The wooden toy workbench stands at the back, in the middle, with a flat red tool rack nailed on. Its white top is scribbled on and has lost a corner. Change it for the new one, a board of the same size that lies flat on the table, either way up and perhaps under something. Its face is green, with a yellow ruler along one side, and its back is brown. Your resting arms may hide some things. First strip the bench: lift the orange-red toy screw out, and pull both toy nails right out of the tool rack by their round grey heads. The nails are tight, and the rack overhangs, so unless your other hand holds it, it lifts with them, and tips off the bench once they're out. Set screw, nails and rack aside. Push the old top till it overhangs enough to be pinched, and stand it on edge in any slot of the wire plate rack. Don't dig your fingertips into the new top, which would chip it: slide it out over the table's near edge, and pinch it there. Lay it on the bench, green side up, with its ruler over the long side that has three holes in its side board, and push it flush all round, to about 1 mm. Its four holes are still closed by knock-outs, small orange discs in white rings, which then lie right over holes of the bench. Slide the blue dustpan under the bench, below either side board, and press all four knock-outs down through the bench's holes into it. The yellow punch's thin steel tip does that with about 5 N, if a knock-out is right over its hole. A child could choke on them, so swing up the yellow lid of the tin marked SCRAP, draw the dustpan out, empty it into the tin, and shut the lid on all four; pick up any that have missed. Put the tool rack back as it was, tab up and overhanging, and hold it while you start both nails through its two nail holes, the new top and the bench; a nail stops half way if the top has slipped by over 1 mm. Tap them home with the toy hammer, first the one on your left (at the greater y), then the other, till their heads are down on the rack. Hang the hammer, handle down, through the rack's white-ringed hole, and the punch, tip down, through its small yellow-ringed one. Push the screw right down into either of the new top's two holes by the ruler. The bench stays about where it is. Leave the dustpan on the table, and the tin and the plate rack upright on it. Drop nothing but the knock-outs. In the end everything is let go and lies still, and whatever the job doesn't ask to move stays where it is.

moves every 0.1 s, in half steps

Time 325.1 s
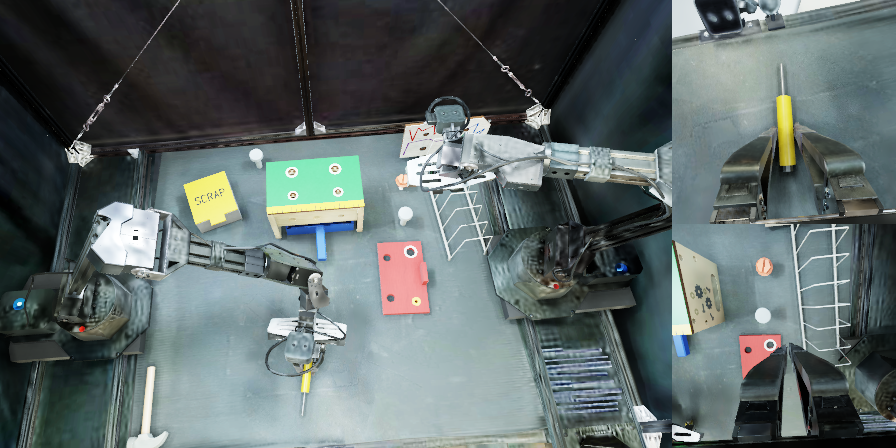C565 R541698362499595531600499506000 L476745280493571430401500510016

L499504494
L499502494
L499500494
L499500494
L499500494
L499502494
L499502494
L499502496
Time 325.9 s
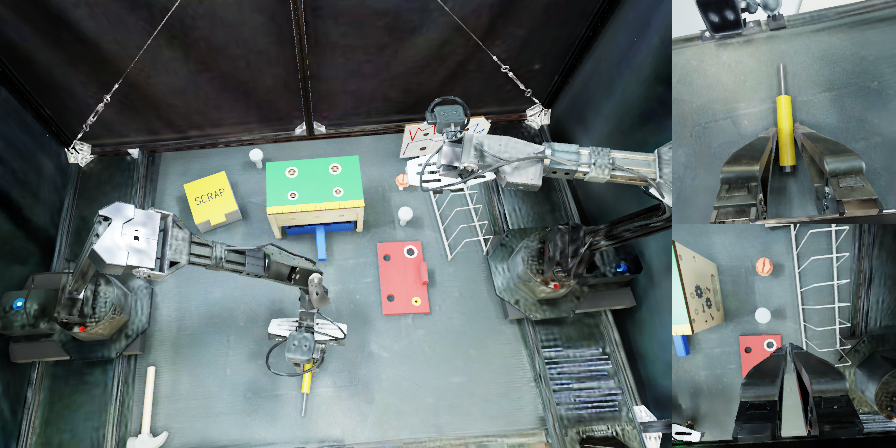C565 R541698362499595531600499506000 L476745280493571430400500510016

L499500496
L499500496
L497502496
L499500496
L499500496
L499500496
L499502494
L497502496
L499500496
L499502494
L499500496
L497502496
L499500496
L497502496
L499500496
L499500496
L497502496
L499502496498500500538
L499500494498500500538
L497500496498500500529
L497500496498500500510
L497500496
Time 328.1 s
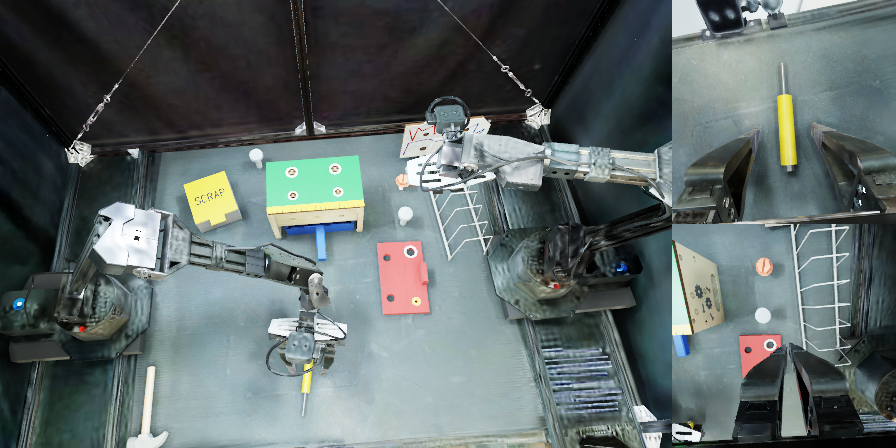C565 R541698362499595531600499506000 L476746280494571430400501510052

L497500496
L497500496
L497500496
L495500495
L497474507
L499450518
L493438537506496501500
L491436550516494500500
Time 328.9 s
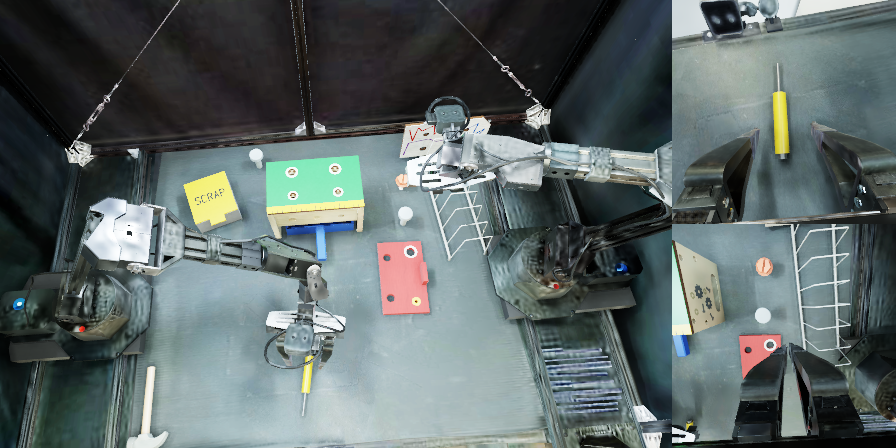C565 R541698362499595531600499506000 L475740284493572431400498509052

L476452558526492500500
L458470563533490503500
L451480566535490503500
L449484568535490503500
L463488550525492503500
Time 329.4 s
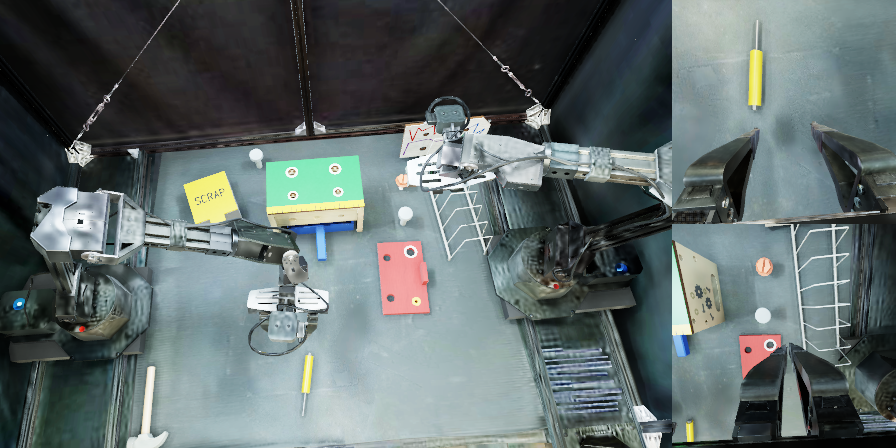C565 R541698362499595531600499506000 L467736297495586450400495501052

L463488552525492503500
L456488559529492504500
L461486554527492504500
L460488558529492504500
L453490563531492504500
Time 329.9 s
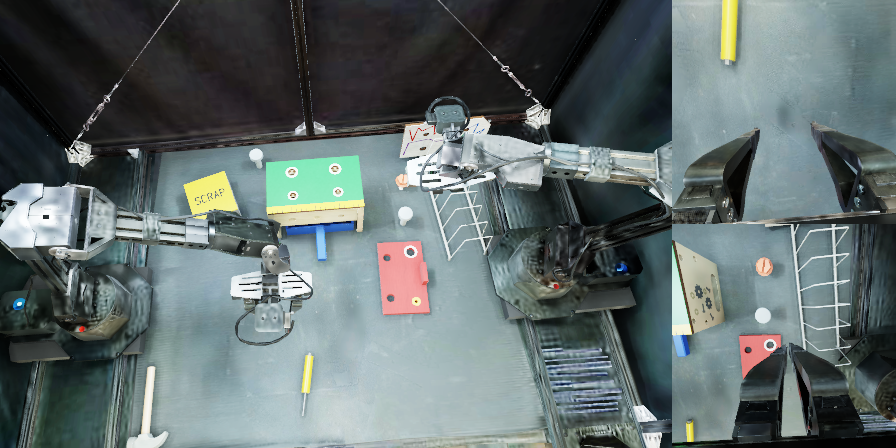C565 R541698362499595531600499506000 L459734309494595468401492493052

L458490557527494502500
L458490561527492504500
L453488565529490504500
L456490559527492504500
L456490561529492504500
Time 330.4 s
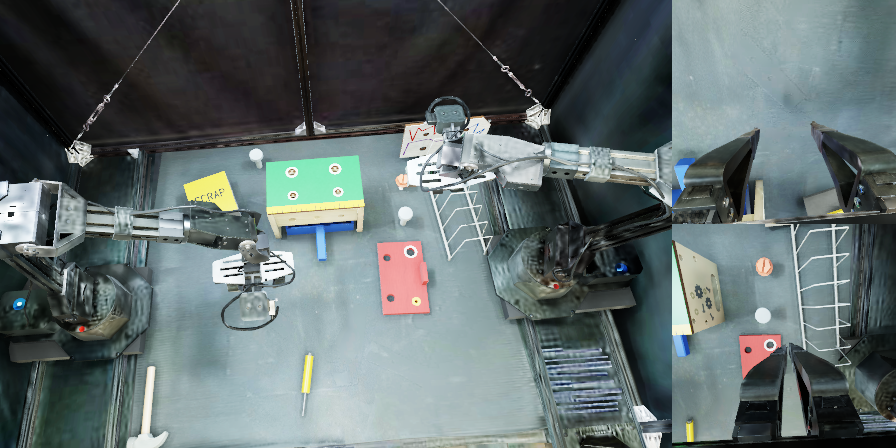C565 R541698362499595531600499506000 L450732323493599488402491485052

L453492565531492506500
L458492559527492504500
L456492561529492504500
L453492565531490504500
L456492557527492504500
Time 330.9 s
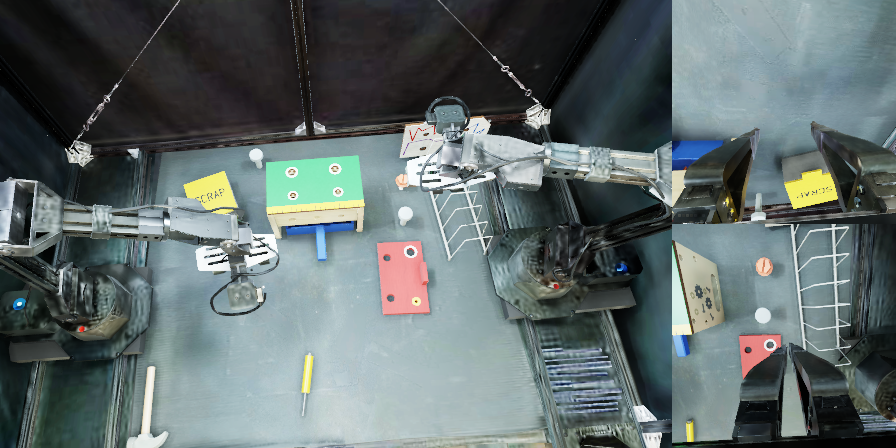C565 R541698362499595531600499506000 L441730336490599509403493476052

L456492561529492504500
L451492566533492505500
L463496550525494505500
L466494545523494505500
L466494545523494505500
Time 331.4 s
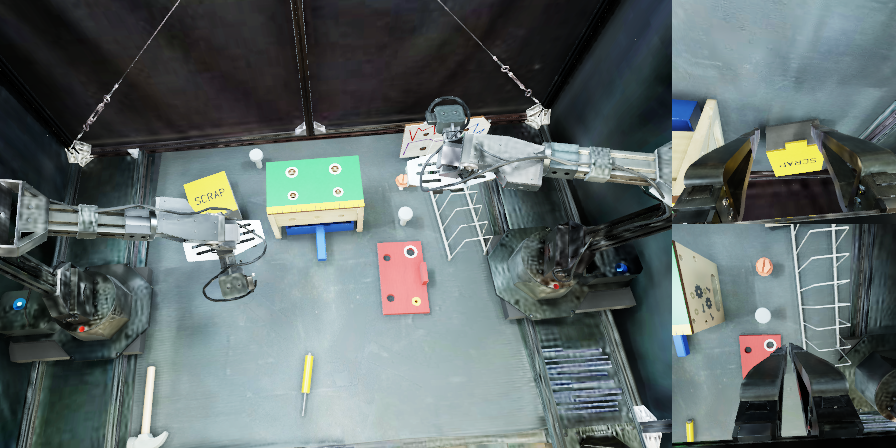C565 R541698362499595531600499506000 L433728347487595527405496470052

L466496545523494505500
L473496536519496505500
L478498529517496504500
L479498525515496504500
L479498523513498504500
